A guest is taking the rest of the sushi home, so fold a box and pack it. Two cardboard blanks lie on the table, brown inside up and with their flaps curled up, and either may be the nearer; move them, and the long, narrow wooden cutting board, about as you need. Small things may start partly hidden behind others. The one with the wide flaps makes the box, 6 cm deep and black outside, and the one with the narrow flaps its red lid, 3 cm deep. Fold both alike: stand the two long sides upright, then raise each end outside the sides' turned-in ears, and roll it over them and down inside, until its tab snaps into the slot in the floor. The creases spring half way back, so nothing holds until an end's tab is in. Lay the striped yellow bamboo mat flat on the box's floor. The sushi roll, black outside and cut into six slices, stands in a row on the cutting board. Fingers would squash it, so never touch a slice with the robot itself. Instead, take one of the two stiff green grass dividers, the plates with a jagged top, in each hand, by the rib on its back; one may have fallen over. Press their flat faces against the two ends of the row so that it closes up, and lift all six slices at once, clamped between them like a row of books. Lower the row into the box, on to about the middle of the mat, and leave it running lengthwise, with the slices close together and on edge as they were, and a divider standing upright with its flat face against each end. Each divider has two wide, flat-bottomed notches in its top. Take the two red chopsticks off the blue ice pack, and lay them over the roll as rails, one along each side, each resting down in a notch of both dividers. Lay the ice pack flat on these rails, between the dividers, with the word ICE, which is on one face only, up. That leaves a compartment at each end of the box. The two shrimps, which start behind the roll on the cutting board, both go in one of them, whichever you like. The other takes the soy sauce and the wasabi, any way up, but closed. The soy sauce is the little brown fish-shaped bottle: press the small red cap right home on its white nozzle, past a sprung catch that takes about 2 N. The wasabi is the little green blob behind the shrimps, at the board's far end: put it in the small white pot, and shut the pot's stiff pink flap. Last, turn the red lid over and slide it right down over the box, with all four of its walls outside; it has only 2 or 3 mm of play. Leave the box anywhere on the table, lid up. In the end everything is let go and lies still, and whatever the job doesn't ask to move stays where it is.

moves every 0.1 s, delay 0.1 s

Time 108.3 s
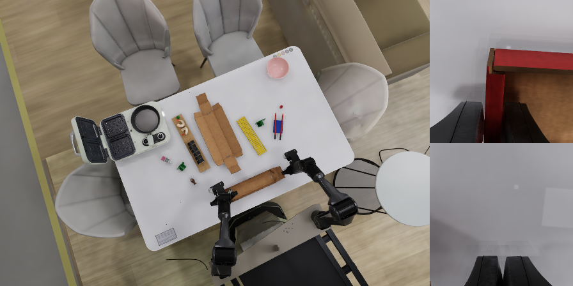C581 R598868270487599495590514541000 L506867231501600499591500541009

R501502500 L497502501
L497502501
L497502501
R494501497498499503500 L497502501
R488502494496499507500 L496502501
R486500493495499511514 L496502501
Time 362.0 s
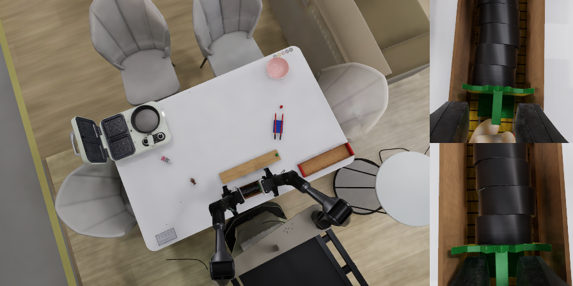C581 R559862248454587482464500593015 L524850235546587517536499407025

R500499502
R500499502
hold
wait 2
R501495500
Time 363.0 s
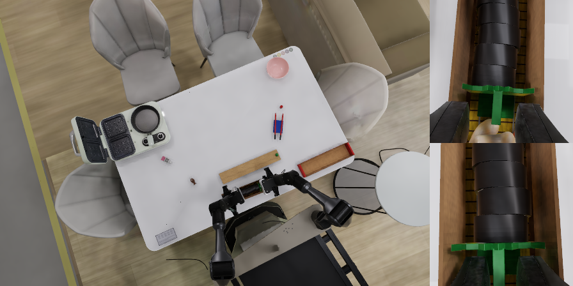C581 R559860249453586483463498593015 L524850235546587517536499407025

R512467503499500499510
R509476502499500499506
R506487500
R504495499
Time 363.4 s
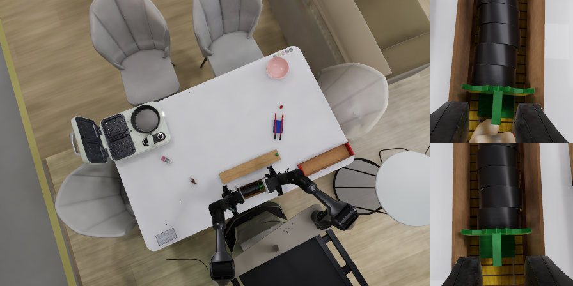C581 R561851250453586483463498593024 L524850235546587517536499407025

R503497500
R502497500
R502497500
R502498500
R502497500
R502497500
R502498500
R502497500
R502497500
R502497500
R504494510499507499500 L489491496500498500500
R506490519499512499500 L478482491500497500500
R507489522499514499500 L474479489499496500500
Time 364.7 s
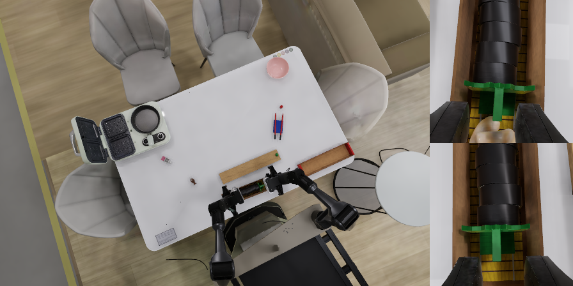C581 R562850252453587484466499594024 L522848235546587518537500407025

R507491526499517499500 L472484487498491500500
R508493529499520498500 L472490486497484500500
R508495531499523498500 L470494484497479500500
R508497534499524499500 L469498482496477500500
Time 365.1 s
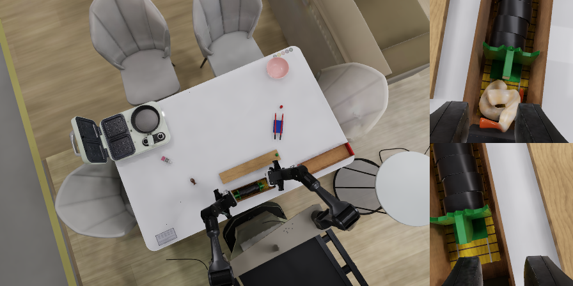C581 R564848259452587491484501599024 L513842231543587524548500412025

R507498535500525499500 L468499483496477501500
R507499538500525499500 L467499484497476501500
R507500538500525499500 L467500484497476501500
R507500539500525499500 L466500485497476501500
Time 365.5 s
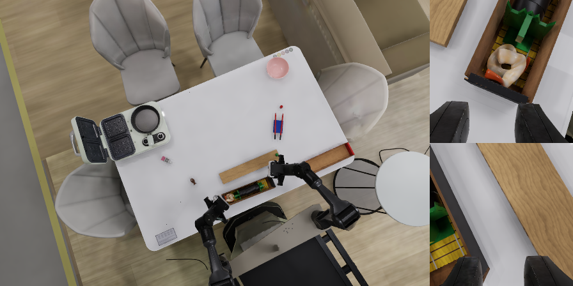C581 R567847268453588501509504599024 L503839225536588531568497427025

R507499539501525499500 L466500485497476501500
R507499539502525499500 L465500485497476502500
R508498540502525499500 L465501485497476502500
R508498541502525499500 L465501486497475502500
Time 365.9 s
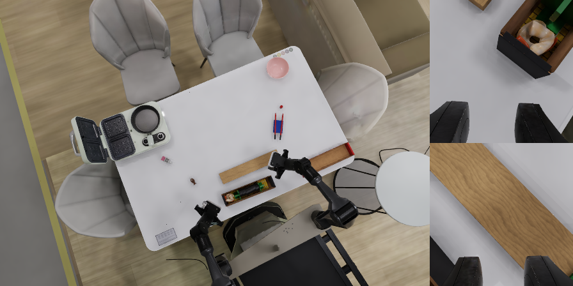C581 R570847278457590510535506593024 L492837220526589537585497447025

R507497539503524499500 L467501487497477501500
R506496536504521500500 L470502489497480501500
R505495532504518500500 L474503490498483501500
R504495525505511500500 L483505494498489501500
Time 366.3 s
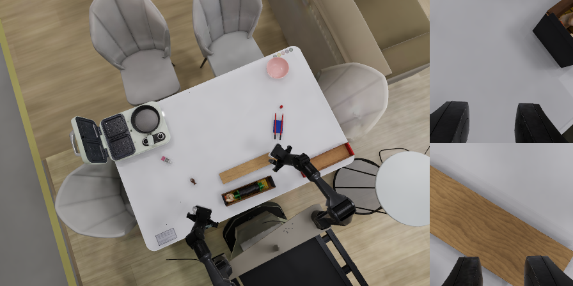C581 R572848287463591518557507582024 L483835216516590540595497469025

R503494523505509500500 L485505495498491501500
R503494521506508500500 L486505496498492501500
R503493521506508500500 L486505496498492501500
R503493520506508500500 L486505496498492501500
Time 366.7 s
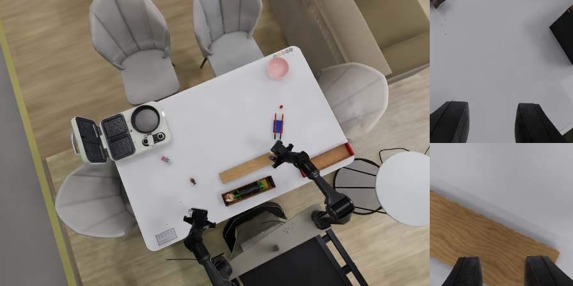C581 R573849290466592521565507576024 L479834214512591540598496478025

R502493521506507500500 L487504497499492501500
R502493521506507500500 L487504497499493502500
R502492520506507500500 L487503497499493502500
R502492517506505501500 L488504498499495502500
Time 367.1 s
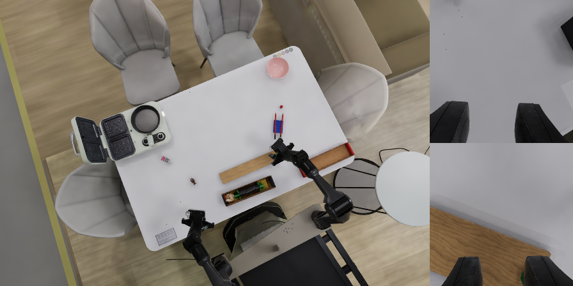C581 R574849293468592523570507571024 L477834213510591540599496485025

R502492515506503501500 L491505500499496501500
R502492513506501500500 L493505501
R501492512506501500500 L494505501
R500492512506501500500 L494505501
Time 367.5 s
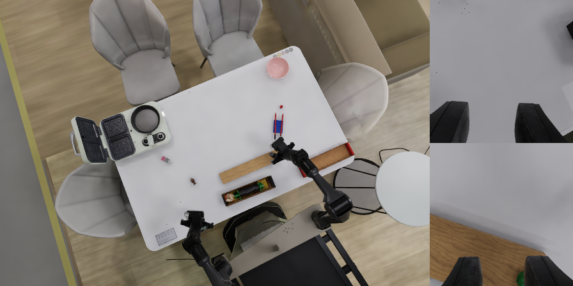C581 R574849294469592524572507569024 L475834212508591540599496488025

R501492511506501500500 L494505502
R501493511506500500500 L494505502
R500493510506500500500 L494505502
R500492510506500501500 L494505502
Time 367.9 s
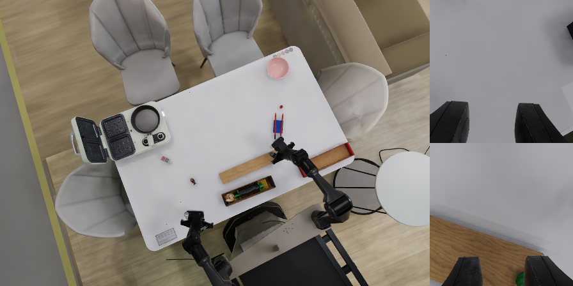C581 R574849295469592524573507568024 L475834212508591540599496489025

R500492510506500501500 L494505501
R501493510506500500500 L494505502
R500493510506500500500 L495505502
R500492510506500501500 L496505501
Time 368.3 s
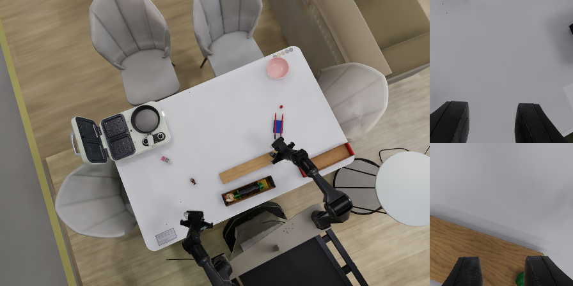C581 R574849295469592524573507568024 L475834212507591540599497489025

R500493510506500501500 L496504501
R501493510506500500500 L496504501
R500493510506500500500 L497504501
R500493510506500500500 L497504501
R500492510506500500500 L497504501
R501492510506500501500 L497504501
R500493510506500501500 L497504501
R500493510506500500500 L497504501
R500492510506500500500 L498503501
R500492510506500501500 L499502501
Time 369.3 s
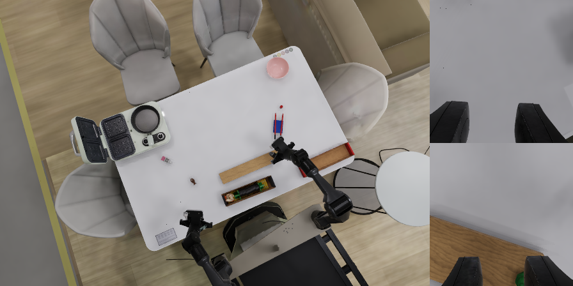C581 R574849295469592524573507568024 L474835212507592540599497490025

R500492510506500501500
R500493510506500500500
R500493510506500500500
R500492510506500501500
R500492510506500501500
R500493510506500500500
R500493510506500500500
R500492510506500500500
R500492510506500501500
R500493510506500501500
R500493510506500500500
R500493510506500500500
R500493510506500501500
R500492510506500501500
R500493510506500500500
R500493510506500500500
R500492510506500500500
R500492510506500501500
R500493510506500501500
R500493510506500500500
R500493510506500500500
R500492510506500501500
R500492510506500501500
R500493510506500500500
R500493510506500500500
R500492510506500501500
R500492510506500501500
R500493510506500500500
R500493510506500500500
R500493510506500500500
R500492510506500501500
R500492510506500501500
R500493510506500500500
R500492511506500500500
R500492511506500501500
R500491512506500501500
R500491512506500500500
R500491512506500500500
R500491512506500500500
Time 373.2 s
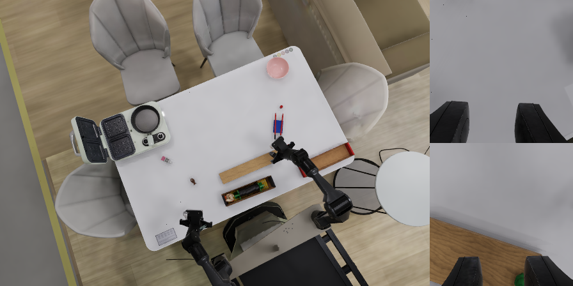C581 R574849295469592524573507568024 L474835213506592539599497490025

R501492510505500500500
R501493509505500500500
R501494508506500500500
R501494508506500500500
